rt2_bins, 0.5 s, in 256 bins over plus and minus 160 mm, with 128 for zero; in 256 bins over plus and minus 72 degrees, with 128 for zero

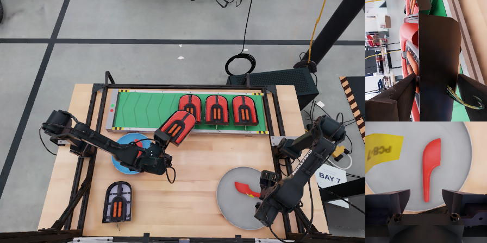R -198 -315 87, 11 -3 -99, 96 -24 11, 60. L 24 67 145, 73 -54 -41, -34 24 -91, 40. Camera -299 3 1034, 41 1 -91, 1 -100 0

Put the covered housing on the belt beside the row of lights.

0 128 128 128 128 128 128 63 147 134 127 128 128 142 255
